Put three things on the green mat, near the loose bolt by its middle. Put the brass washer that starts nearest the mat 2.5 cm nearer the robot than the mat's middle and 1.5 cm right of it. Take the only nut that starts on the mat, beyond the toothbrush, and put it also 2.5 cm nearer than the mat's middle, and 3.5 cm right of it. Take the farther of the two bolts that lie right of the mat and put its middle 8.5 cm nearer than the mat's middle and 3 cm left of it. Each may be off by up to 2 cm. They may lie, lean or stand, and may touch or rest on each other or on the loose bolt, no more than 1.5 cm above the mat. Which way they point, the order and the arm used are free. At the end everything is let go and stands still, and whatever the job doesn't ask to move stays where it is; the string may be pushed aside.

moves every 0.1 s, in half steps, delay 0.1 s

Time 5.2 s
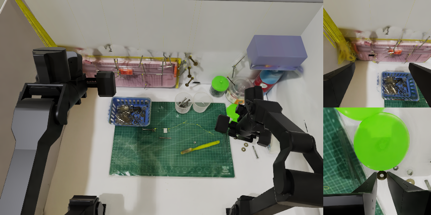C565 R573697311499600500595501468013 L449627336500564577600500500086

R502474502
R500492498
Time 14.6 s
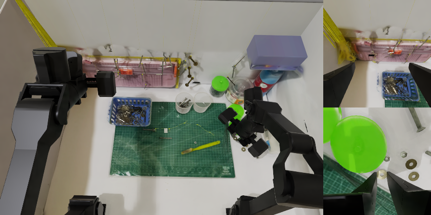C565 R572697309499600499560500420013 L449627336500564577600500500086

R500480502
R498474502
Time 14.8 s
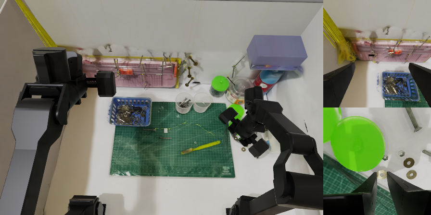C565 R572696309499600498560499420013 L449627336500564577600500500086

R500482502
R500492502
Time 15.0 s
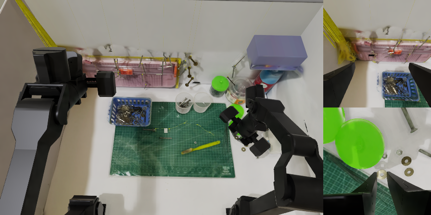C565 R572693309499600498560499420013 L449627336500564577600500500086

hold
hold
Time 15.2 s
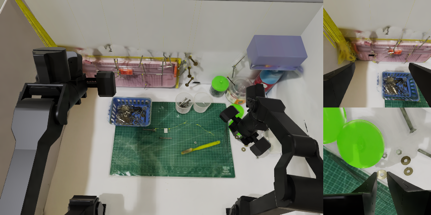C565 R572693310499600499560499420013 L449627336500564577600500500086

hold
R476482497
R452466497
R418470495502484500500
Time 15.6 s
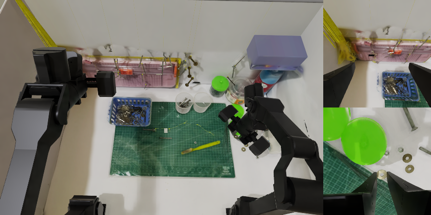C565 R567690309499600499561500421013 L449627336500564577600500500086

R397484492500468500500
R381494491500456500500
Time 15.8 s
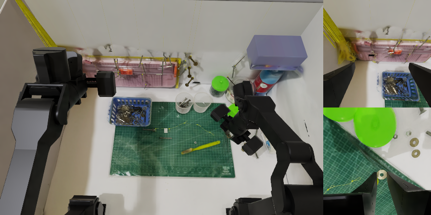C565 R560688309499600499566500425013 L449627336500564577600500500086

R377498491500454500500
R375500491500452498500
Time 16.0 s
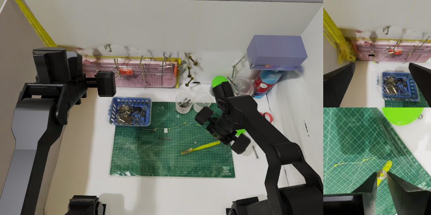C565 R548687308500600499577499436013 L449627336500564577600500500086

R377500491500452498500
R381502491500454498500
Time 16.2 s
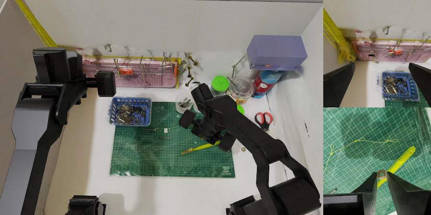C565 R533687307501600499589499454013 L449627336500564577600500500086

R383500493500456500500
R416512495500468500500
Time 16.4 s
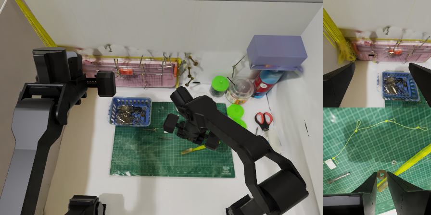C565 R524688306501600499594499465013 L449627336500564577600500500086

R446524495500478500500
R476536499500492500500
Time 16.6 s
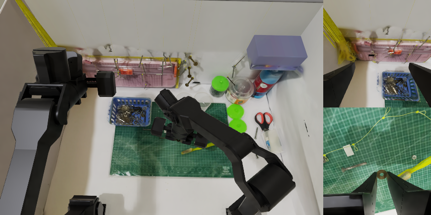C565 R515690306501600499597499476013 L449627336500564577600500500086

R490540501
R500528500
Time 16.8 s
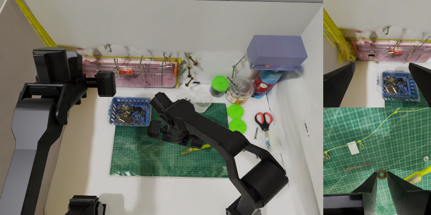C565 R514693306501600499597499478013 L449627336500564577600500500086

R500516500
R500504502500500500514
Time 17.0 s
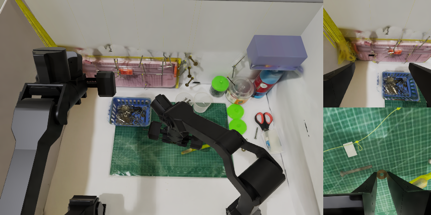C565 R514695306501600499597499478013 L449627336500564577600500500086

R500502500500500500509
hold
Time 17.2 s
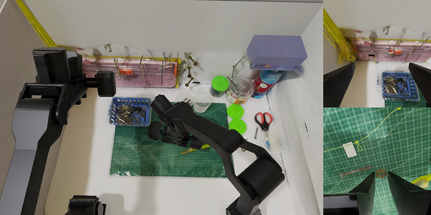C565 R514695306501600499597499478023 L449627336500564577600500500086

R500500500500500500495
R500500500500500500506
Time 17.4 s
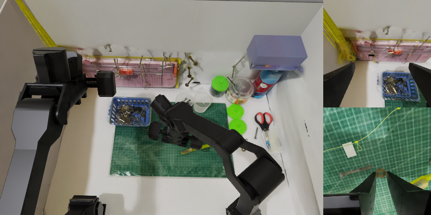C565 R514696306501600499597499478024 L449627336500564577600500500086

hold
hold
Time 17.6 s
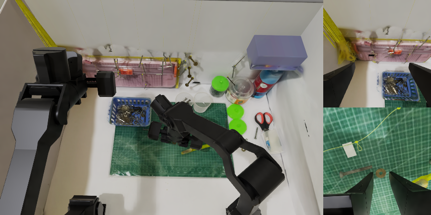C565 R514696306501600499597499478023 L449627336500564577600500500086

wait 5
R504480500
R510460499
R534468500
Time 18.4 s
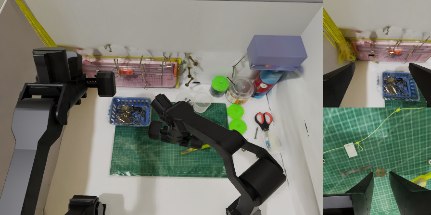C565 R514693306501600499597499477023 L449627336500564577600500500086

R554486499498502500500
R566500498
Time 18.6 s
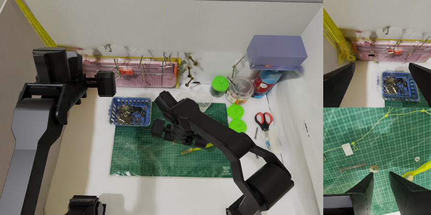C565 R520690306501600499597498476023 L449627336500564577600500500086

R564502498498504500500
R558506497
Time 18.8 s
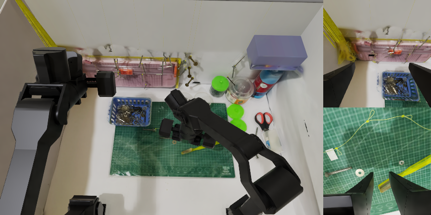C565 R525690306502600498597498476023 L449627336500564577600500500086

R550512497
R528508498
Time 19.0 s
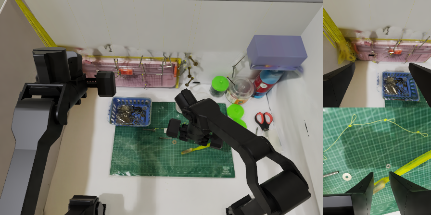C565 R531691305502600498597498474023 L449627336500564577600500500086

R508502500
hold
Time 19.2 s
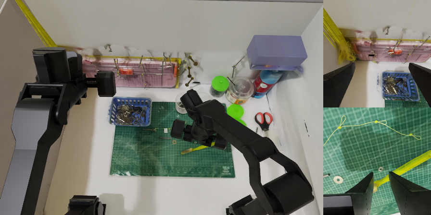C565 R533691305501600498597498475023 L449627336500564577600500500086

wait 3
R500504500
R500508500
R502510500
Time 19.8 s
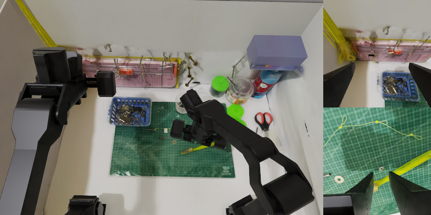C565 R533692305501600498597498475023 L449627336500564577600500500086

R502510502
R502508500
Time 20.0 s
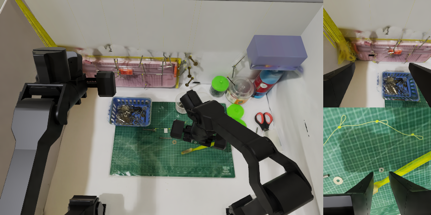C565 R533693305501600498597498475023 L449627336500564577600500500086

R500506500
R500508500
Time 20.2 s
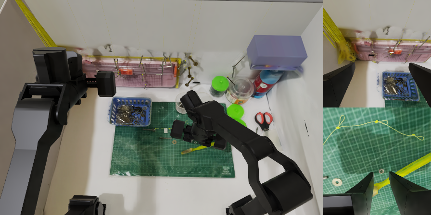C565 R533693305501600498597498475023 L449627336500564577600500500086

R502510500
R502512500
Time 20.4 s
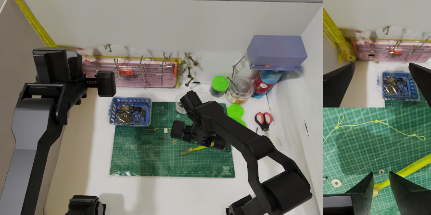C565 R533694306501600498597498475023 L449627336500564577600500500086

R502508500
R500508500
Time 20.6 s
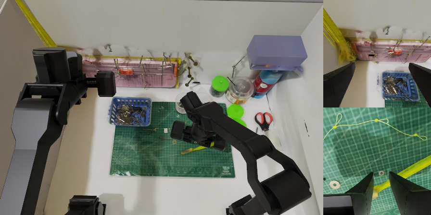C565 R534695306501600498597498475023 L449627336500564577600500500086

R500508498
R500510498
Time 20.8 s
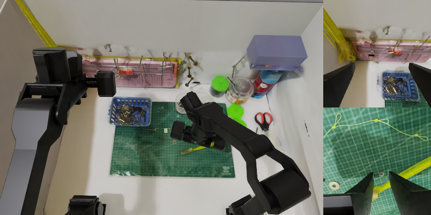C565 R534696306501600498597498475023 L449627336500564577600500500086

R500510500
R500510500
